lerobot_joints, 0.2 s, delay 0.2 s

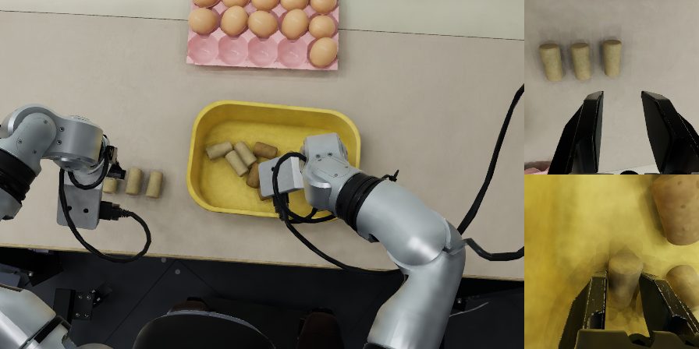R joints -92 -34 100 14 27 40 54, 306 -96 15, 0 -12 -99, 97 24 -2, 24. L joints -103 75 -101 13 21 -67 -59, 272 224 90, 7 12 -99, 1 99 12, 28. Camera 85 -27 904, 25 3 -97, 13 -99 0
{"right_j1.pos": -92.5, "right_j2.pos": -33.6, "right_j3.pos": 99.7, "right_j4.pos": 14.1, "right_j5.pos": 27.4, "right_j6.pos": 39.8, "right_j7.pos": 53.7, "right_grip.pos": 29, "left_j1.pos": -103.4, "left_j2.pos": 75.0, "left_j3.pos": -100.9, "left_j4.pos": 13.4, "left_j5.pos": 20.9, "left_j6.pos": -66.9, "left_j7.pos": -59.1, "left_grip.pos": 34}

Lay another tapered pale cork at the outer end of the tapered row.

{"right_j1.pos": -93.5, "right_j2.pos": -34.6, "right_j3.pos": 99.8, "right_j4.pos": 13.1, "right_j5.pos": 27.7, "right_j6.pos": 40.2, "right_j7.pos": 54.7, "right_grip.pos": 14, "left_j1.pos": -103.4, "left_j2.pos": 75.0, "left_j3.pos": -100.9, "left_j4.pos": 13.4, "left_j5.pos": 20.9, "left_j6.pos": -66.9, "left_j7.pos": -59.1, "left_grip.pos": 35}
